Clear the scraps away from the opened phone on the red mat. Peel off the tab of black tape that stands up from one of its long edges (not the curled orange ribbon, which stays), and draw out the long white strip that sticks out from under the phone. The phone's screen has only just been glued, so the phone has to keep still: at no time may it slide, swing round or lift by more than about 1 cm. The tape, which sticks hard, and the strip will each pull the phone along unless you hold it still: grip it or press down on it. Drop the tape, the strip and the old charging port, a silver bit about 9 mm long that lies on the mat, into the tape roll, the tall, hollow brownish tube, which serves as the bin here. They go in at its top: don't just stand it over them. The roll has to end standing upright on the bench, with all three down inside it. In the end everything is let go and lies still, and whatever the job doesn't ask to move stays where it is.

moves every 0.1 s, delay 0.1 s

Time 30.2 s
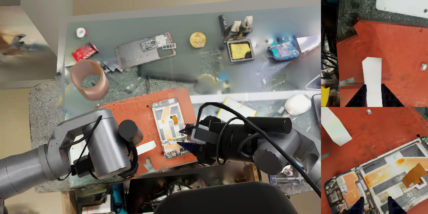C577 R512768292423562516520499598028e611700239 L480760279504600501463500593019e417685249

R502503498
R502503498
R502503498
R502501498 L497496504500502502490
R502498499 L494492508500503504490
R507489498 L491483517501507507490
R511479498 L489477523501511510490
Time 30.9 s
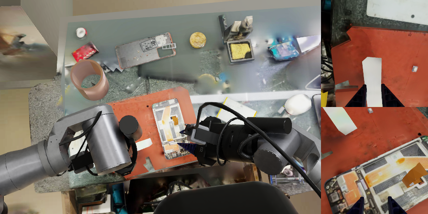C577 R513767291424563515519500598028e613698238 L476757283497600501467498594019e418682253

R520473498 L488472528501512511490
R527472496 L486471529501513512490
R533474495 L486470530501513513490e514465528
R533473495 L486471529501513513490e515462527
